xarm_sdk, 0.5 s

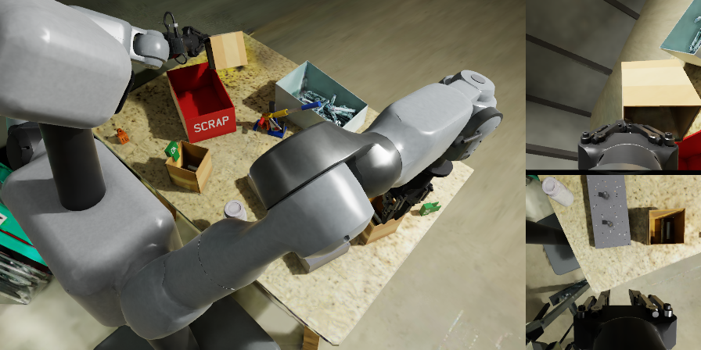R 450 -366 339, -14 3 -99, 93 -35 -14, 35. L 636 466 310, 91 23 -35, -22 -45 -87, 2. Camera -48 -480 1045, 43 44 -79, 71 -70 0
right.set_servo_cartesian([449.9, -366.3, 339.2, -171.8, 1.4, 69.4])
right.set_gripper_position(333)
left.set_servo_cartesian([636.2, 465.8, 310.4, -111.7, -21.1, -67.9])
left.set_gripper_position(20)

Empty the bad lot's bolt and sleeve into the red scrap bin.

right.set_servo_cartesian([449.7, -366.3, 339.1, -171.8, 1.4, 69.4])
right.set_gripper_position(338)
left.set_servo_cartesian([613.8, 475.1, 289.9, -105.2, -27.0, -70.4])
left.set_gripper_position(0)
